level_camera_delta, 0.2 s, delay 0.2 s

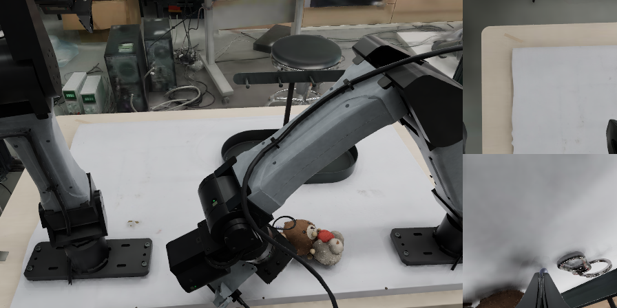R 56 536 396, 20 83 53, -70 -25 66, 2. L -298 253 655, -3 89 46, 100 1 6, 98. Camera 557, 0 64 77, 100 0 0

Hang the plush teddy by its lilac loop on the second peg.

R494480505509525531498 L500500500
